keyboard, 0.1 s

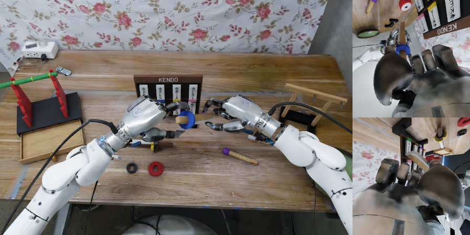R 95 692 483, -89 45 3, 21 48 -85, 24, tips 31 -142 244, 31 -176 244, 29 -143 144, 51 -138 138, 63 -148 117. L 18 624 429, 75 57 34, 23 -71 67, 49, tips -49 141 231, -47 203 231, -14 157 133, 6 160 130, 24 168 117. Camera 877, 0 82 57, 100 0 0

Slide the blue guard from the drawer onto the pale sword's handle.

R> x19 L> d1 f2 w1 x16
